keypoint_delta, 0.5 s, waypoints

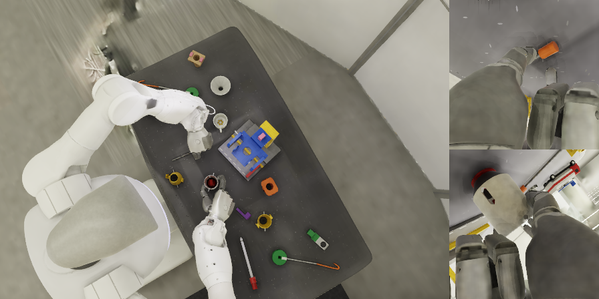R -58 1264 62, -34 70 63, -88 0 -48, 53, tips -53 -66 198, -51 -130 198, -23 -77 97, -4 -81 91, 15 -88 82. L -118 1290 213, 3 100 1, 40 0 -92, 28, tips -44 79 197, -42 115 196, -21 75 100, -1 76 94, 18 83 84. Camera 1322, 0 99 16, 100 0 0

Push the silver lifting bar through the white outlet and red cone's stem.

R500500500462500479538500521t500500500i500500500 L501512498499501497497500505i500500500
